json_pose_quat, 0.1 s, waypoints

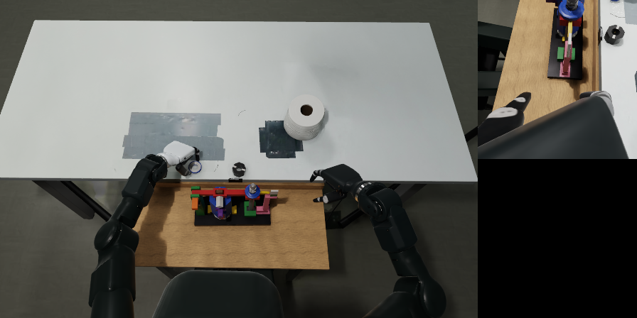R 464 -237 174, -8 64 -77, 99 13 0, 54, tips -16 75 196, -9 142 189, -19 101 133, -40 110 125, -61 122 120. L 597 145 13, -24 -58 -78, 92 -39 1, 45, tips 62 85 161, 54 163 157, 50 112 118, 72 114 107, 94 120 97. Camera 77 -37 1145, 44 2 -90, 5 -100 0
{"right": {"position": [0.464, -0.237, 0.174], "rotation": [0.258, -0.621, -0.705, -0.226], "gripper": 0.054, "thumb": [-0.016, 0.075, 0.196], "index": [-0.009, 0.142, 0.189], "middle": [-0.019, 0.101, 0.133], "ring": [-0.040, 0.110, 0.125], "little": [-0.061, 0.122, 0.120]}, "left": {"position": [0.597, 0.145, 0.013], "rotation": [0.190, 0.787, 0.518, -0.276], "gripper": 0.045, "thumb": [0.062, 0.085, 0.161], "index": [0.054, 0.163, 0.157], "middle": [0.050, 0.112, 0.118], "ring": [0.072, 0.114, 0.107], "little": [0.094, 0.120, 0.097]}}

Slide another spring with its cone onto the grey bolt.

{"right": {"position": [0.463, -0.237, 0.175], "rotation": [0.257, -0.623, -0.702, -0.231], "gripper": 0.059, "thumb": [-0.016, 0.077, 0.196], "index": [-0.009, 0.141, 0.188]}, "left": {"position": [0.595, 0.144, 0.011], "rotation": [0.188, 0.790, 0.514, -0.277], "gripper": 0.025}}
